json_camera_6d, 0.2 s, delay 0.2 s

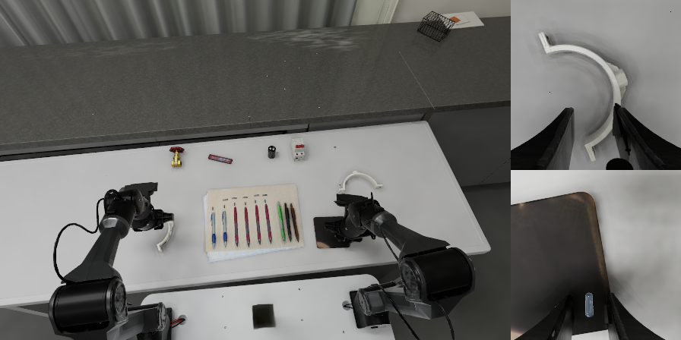R 270 205 952, 3 53 85, 99 11 -10, 21. L -294 152 916, 0 27 96, 99 -10 3, 29. Camera 942, -2 -52 -85
{"right": {"position": [0.270, 0.205, 0.952], "rotation": [0.146, -0.841, 0.521, 0.989, 0.109, -0.101], "gripper": 0.021}, "left": {"position": [-0.294, 0.152, 0.916], "rotation": [-0.102, -0.957, 0.271, 0.995, -0.096, 0.032], "gripper": 0.029}}

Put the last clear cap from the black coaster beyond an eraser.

{"right": {"position": [0.270, 0.206, 0.955], "rotation": [0.154, -0.841, 0.518, 0.988, 0.118, -0.103], "gripper": 0.006}, "left": {"position": [-0.294, 0.152, 0.916], "rotation": [-0.101, -0.957, 0.273, 0.995, -0.096, 0.033], "gripper": 0.030}}
